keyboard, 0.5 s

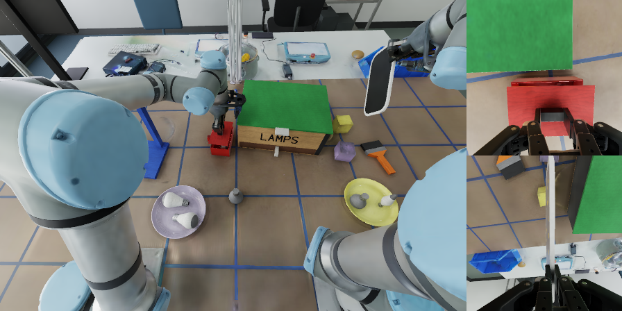R 476 362 584, 9 79 61, -99 0 15, 7. L -67 645 560, 0 100 0, -18 0 -98, 34. Camera 750, -2 83 55, 100 2 0

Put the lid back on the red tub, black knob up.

R> x7 L> s1 x34
